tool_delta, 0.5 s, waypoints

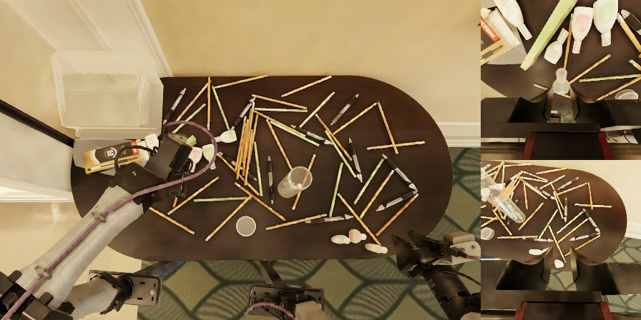R 386 653 -22, -18 44 88, 98 1 19, 37. L -186 735 110, -5 95 31, 99 9 -13, 37. Camera 822, 0 97 24, 100 0 0

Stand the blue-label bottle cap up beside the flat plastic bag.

R500500500500500500501 L487379471523577450463
